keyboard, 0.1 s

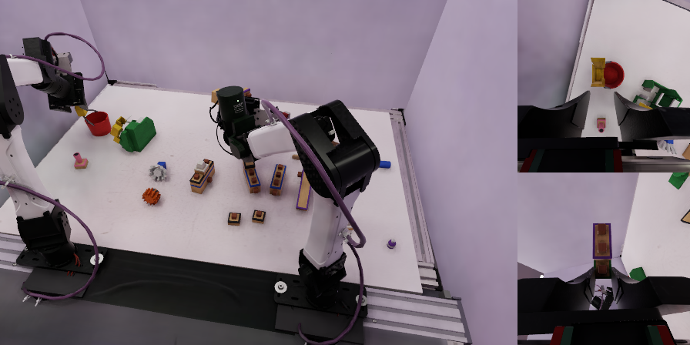R -81 498 765, 1 18 98, -11 98 -17, 31. L -564 600 882, -7 69 72, 99 -4 14, 49. Camera 727, 0 71 70, 100 0 0

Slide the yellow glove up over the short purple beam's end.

R> x11
